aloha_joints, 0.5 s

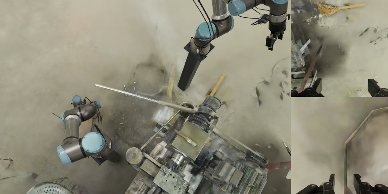R joints -115 46 22 -161 -78 -76, -585 -427 54, -13 -17 -98, 78 -63 0, 39. L joints 73 -126 112 -104 -83 -16, 376 553 1223, 47 -1 -88, -1 100 -1, 87. Camera 335 -424 2389, -21 22 -95, 72 69 0
[1.274, -2.193, 1.961, -1.809, -1.442, -0.282, 0.99, -2.014, 0.804, 0.376, -2.803, -1.360, -1.323, 0.45]

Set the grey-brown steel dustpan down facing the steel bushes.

[1.274, -2.193, 1.961, -1.809, -1.442, -0.282, 0.99, -2.012, 0.768, 0.444, -2.840, -1.360, -1.321, 0.00]
